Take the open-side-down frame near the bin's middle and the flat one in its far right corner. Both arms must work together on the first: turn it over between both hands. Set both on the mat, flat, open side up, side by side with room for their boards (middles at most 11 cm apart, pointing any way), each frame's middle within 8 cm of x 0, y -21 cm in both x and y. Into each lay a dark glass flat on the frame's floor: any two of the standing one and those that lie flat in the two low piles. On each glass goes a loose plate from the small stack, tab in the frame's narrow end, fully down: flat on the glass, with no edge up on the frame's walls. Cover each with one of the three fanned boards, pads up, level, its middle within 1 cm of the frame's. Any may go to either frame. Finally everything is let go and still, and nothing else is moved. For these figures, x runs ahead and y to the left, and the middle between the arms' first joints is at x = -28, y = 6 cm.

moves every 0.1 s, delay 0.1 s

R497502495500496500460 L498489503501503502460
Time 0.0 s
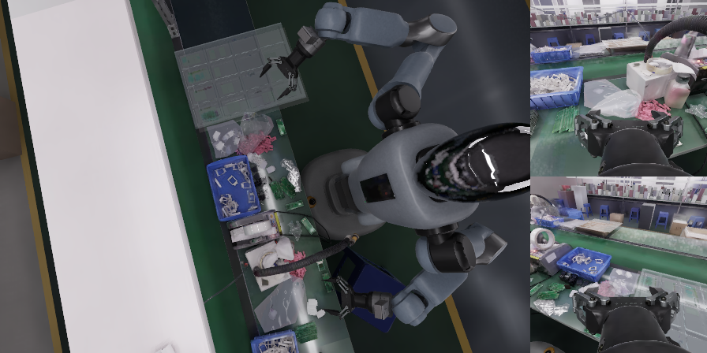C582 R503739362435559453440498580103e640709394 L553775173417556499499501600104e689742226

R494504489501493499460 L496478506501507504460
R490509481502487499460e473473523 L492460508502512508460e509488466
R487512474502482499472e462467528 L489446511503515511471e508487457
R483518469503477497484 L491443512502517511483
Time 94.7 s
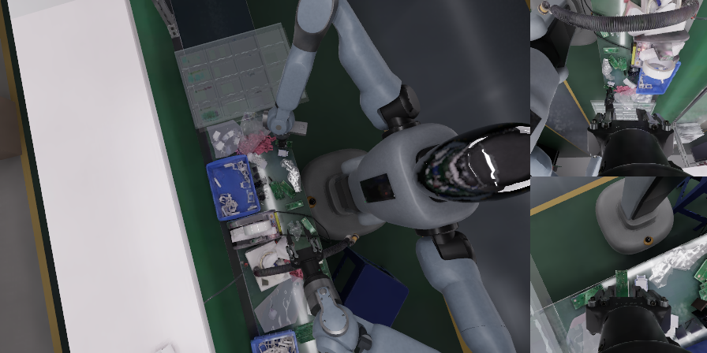C582 R522795327511599498483500401034e534649377 L524710240481571568404500473045e619635154

R503492462500514500500
R504496444500517500500
R506498436500519500500e469514469
R506499435500518500500e469517468
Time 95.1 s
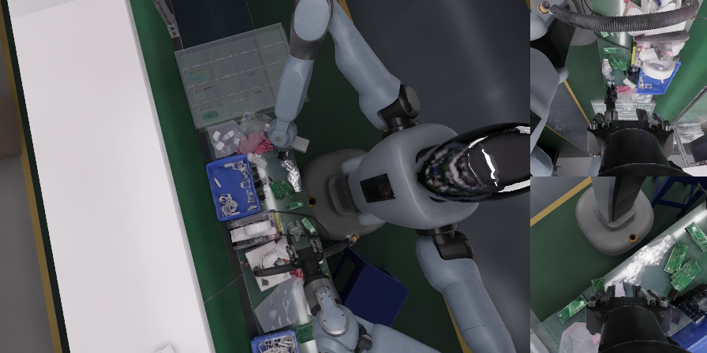C582 R523792310509599496460500408034e529649371 L524710240481571568404500473045e619635154

R506499438499518499500
R503499446499516500500
R501500453500514500500
R501505466500511500500
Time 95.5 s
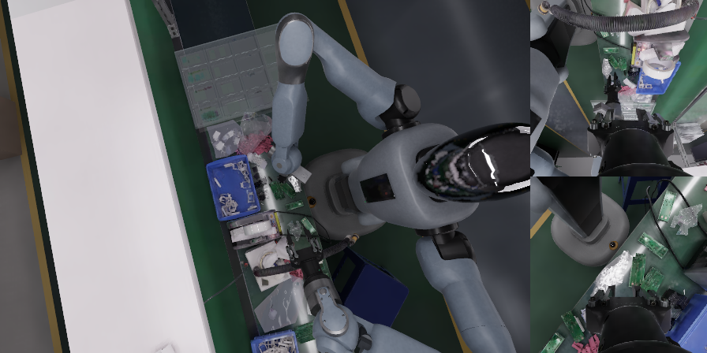C582 R525791286509599494438500422034e519655358 L524710240481571568404500473045e619635154

R500509477499508501500
R501510489500506500500
R501508495500504500500e496499486
R499505498e498495489
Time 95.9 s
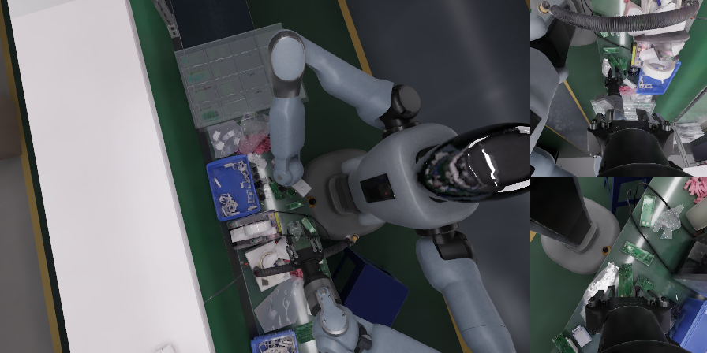C582 R526794278508599493430500429034e514660352 L524710240481571568404500473045e619635154

R498501501
hold
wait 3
R502503497
R505505494
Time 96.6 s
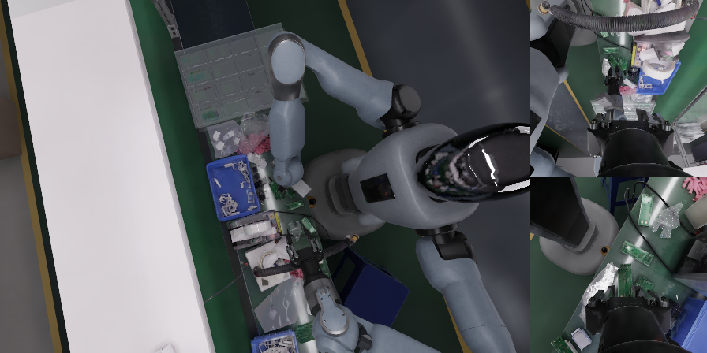C582 R526795278508599492429500430034e514658349 L524710240481571568404500473045e619635154

R505506495
R503505497e498493484
R501505498e499490482
R499505500
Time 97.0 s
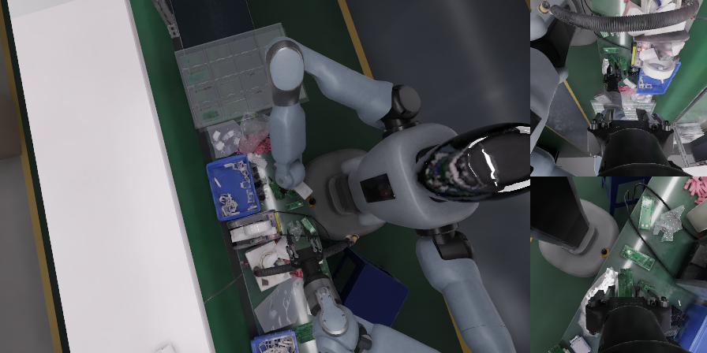C582 R528797276508599492429500430034e513658345 L524710240481571568404500473045e619635154

R499505500
R501505500
R500503500e500495491
Re501493491
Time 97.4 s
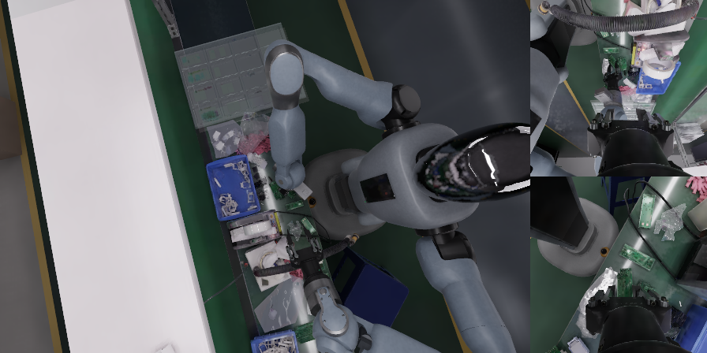C582 R528799276508599492429500430034e512657342 L524710240481571568404500473045e619635154

hold
hold
hold
hold
R500500500500499500484
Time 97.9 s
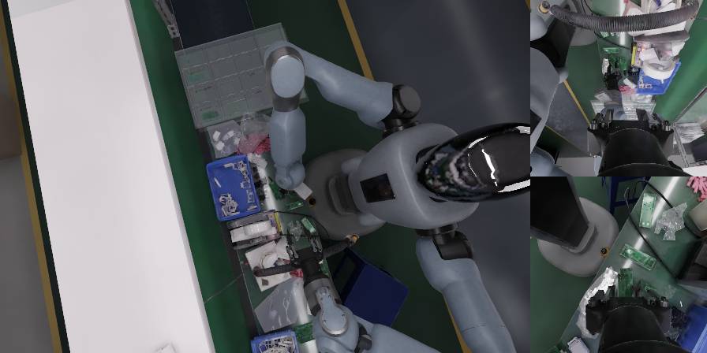C582 R527799276508599492429500430034e512656340 L524710240481571568404500473045e619635154

R500500500500499500484
R500500500500499500489
R500500501500500500494
R500500501500500500494
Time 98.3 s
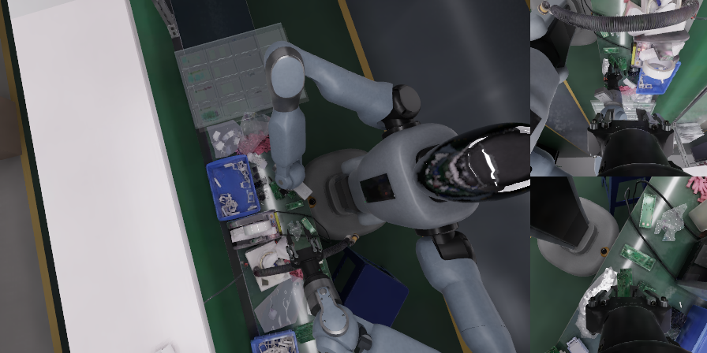C582 R527799276507599492429500429025e513656340 L524710240481571568404500473045e619635154

R500500501500500500494
R500493500500499500504
R501486500
R500481505500494500500
R500480512500489500500e513473504
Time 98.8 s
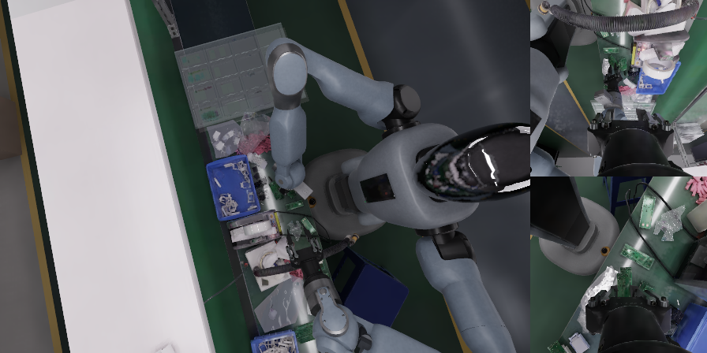C582 R527795276508599493431500428025e514653342 L524710240481571568404500473045e619635154

R495488534500483500500e517475517
R492496553500479500500
R493500562501481500500
R494499559501481500500
